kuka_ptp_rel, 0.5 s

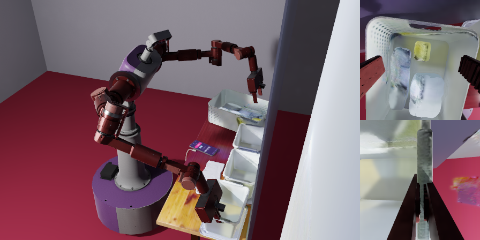R joints 52 36 -47 -67 117 49 9, 701 -636 120, 38 5 -92, -9 -99 -9, 3. L joints -30 67 -12 -73 -78 91 -39, 757 266 216, 25 -5 -97, -18 -98 1, 92. Base. Head -18 51. Camera 826 -1639 1311, -23 79 -56, 96 28 0

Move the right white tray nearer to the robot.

R: PTP_REL {A1 2.67, A2 -2.50, A3 1.83, A4 -1.63, A5 1.24, A6 4.33, A7 -12.37}
R: GRIP(0.0)
